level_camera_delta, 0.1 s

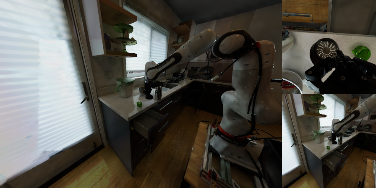R 68 324 763, -3 99 11, -64 6 -76, 5. Camera 413, 0 36 93, 100 -1 0

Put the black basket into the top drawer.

R502498496499500500496
